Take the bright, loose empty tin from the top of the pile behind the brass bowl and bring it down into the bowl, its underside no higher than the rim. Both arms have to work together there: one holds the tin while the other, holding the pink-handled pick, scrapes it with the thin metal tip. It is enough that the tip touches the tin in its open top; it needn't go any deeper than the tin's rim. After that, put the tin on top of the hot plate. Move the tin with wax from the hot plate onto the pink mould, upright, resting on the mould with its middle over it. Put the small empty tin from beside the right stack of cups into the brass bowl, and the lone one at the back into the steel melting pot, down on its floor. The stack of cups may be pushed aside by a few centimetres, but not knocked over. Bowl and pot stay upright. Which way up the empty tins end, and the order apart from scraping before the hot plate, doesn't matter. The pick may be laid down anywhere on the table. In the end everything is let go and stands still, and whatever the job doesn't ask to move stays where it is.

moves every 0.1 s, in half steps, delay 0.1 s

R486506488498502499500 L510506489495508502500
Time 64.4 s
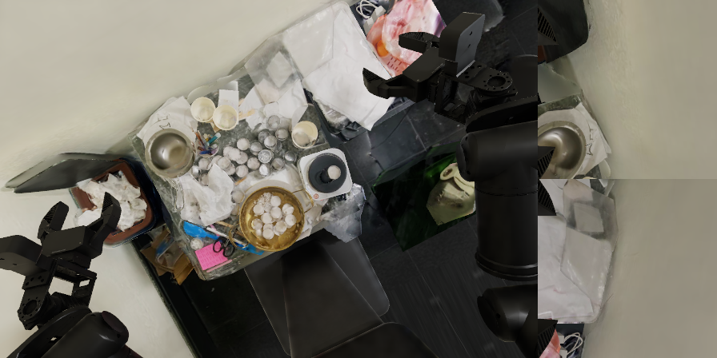C589 R553637319448558562575496566094e598600197 L398639245482558579598502521095e469601136

R474512476496506498500 L519512480491514504500
R440526447494512499491 L538526456482528509486
R417534426490516497491e473502452 L558536440473542513486e437462407
R394540408487516498484e467500450 L564542427468548515478e427452405
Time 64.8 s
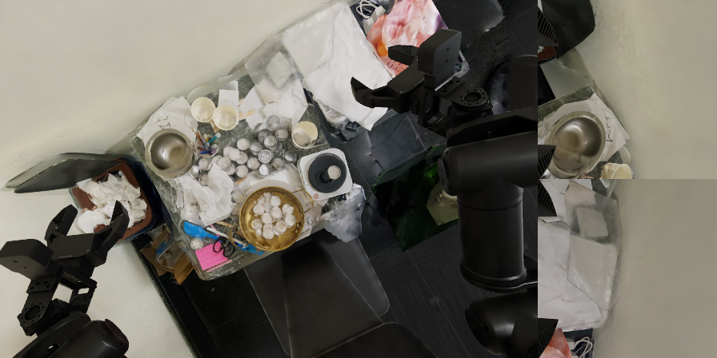C589 R549639315453561564579495562093e593601193 L402641241489563577599506509093e466600131

R397540407488516496488 L570544424467550517484
R392542404487516498485 L574546425468550515480
R395540406487516498490 L574546425466552514486
R395542406487516498486 L572544425466552514480
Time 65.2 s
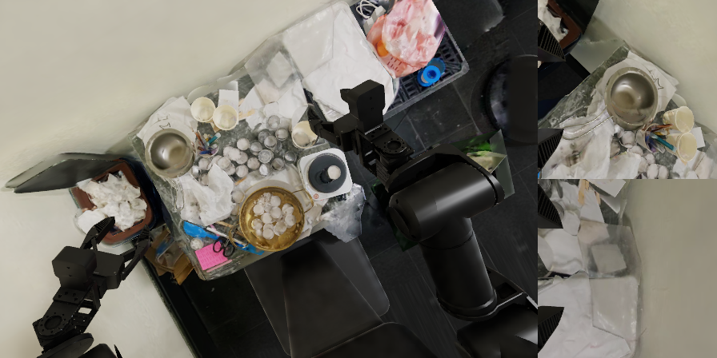C589 R526649295466568565588498548074e587600185 L417651224507581559593516467066e451589113

R396548404488516496489 L572542425468550515486
R399558417490512497489 L572542425469550513480
R401568425492508498493e478506534 L575542424467552512486
R416574444494504499500 L570544424469550513480
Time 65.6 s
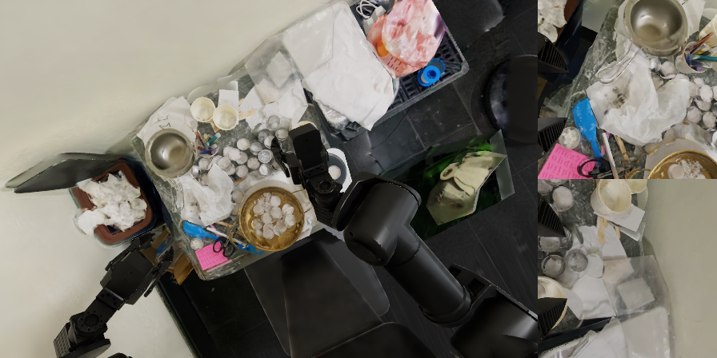C589 R506659277475573564593500537061e584601186 L431660208514593533573513432045e440580108

R430578457 L571544426470548514486
R453556474 L569552427475540510485
R470538480e490502533 L567560431481530506491
R486516493e502502530 L555566436487518503495
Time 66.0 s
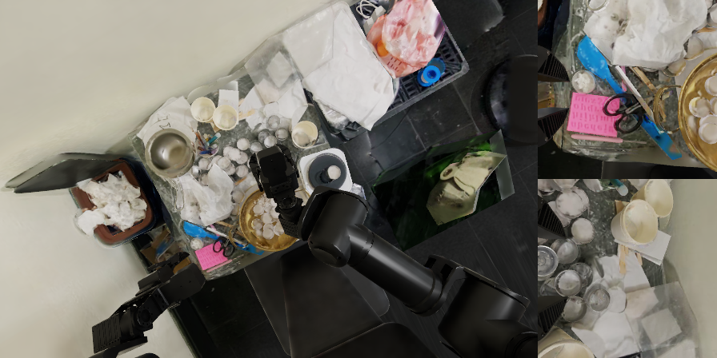C589 R495672270476574562593500536058e579602191 L443668195513598512549504413027e433575109

R496506498 L548566441493508501500
L531550457
L523534469
Re513500527 L509514487
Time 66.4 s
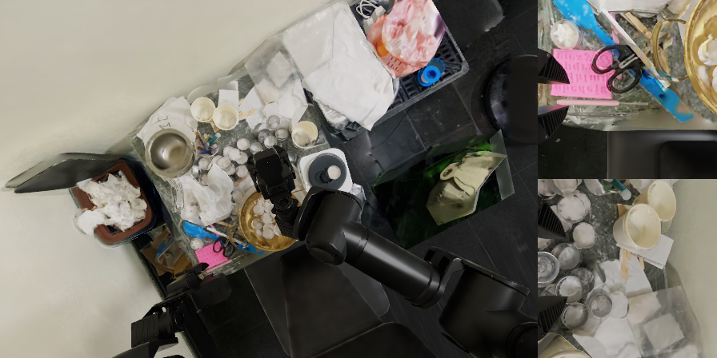C589 R493673269475574562593500536058e580602195 L453681184511599506542500409023e437577107

Re513500527 L505506491
hold
hold
hold
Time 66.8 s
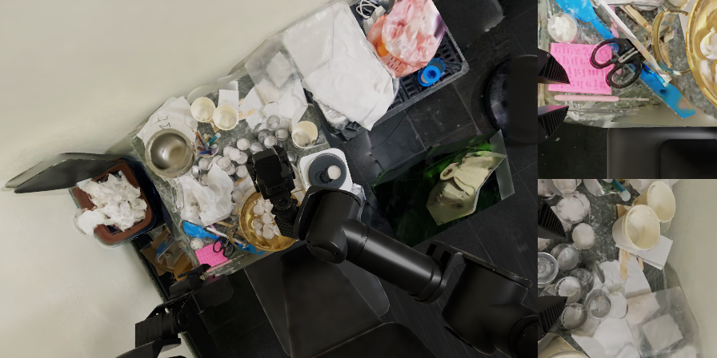C589 R493673269475574563593500536058e581602198 L453682183511599505542500409023e437577107

hold
hold
hold
hold
